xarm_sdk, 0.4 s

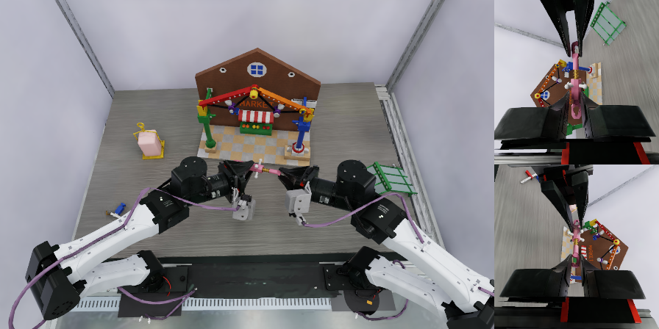R 203 -71 279, 40 89 -21, 60 -7 80, 16. L 233 9 264, 38 -89 -24, -46 4 -89, 20. Camera -162 7 966, 50 1 -87, -1 -100 -2
right.set_servo_cartesian([202.9, -71.4, 279.1, 105.1, -34.4, 147.4])
right.set_gripper_position(155)
left.set_servo_cartesian([232.5, 8.7, 263.8, -104.9, -23.5, -150.8])
left.set_gripper_position(196)

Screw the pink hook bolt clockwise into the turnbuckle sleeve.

right.set_servo_cartesian([203.0, -69.5, 273.9, 102.9, -25.5, 149.5])
right.set_gripper_position(0)
left.set_servo_cartesian([232.3, 8.7, 263.1, -105.0, -23.7, -150.7])
left.set_gripper_position(0)
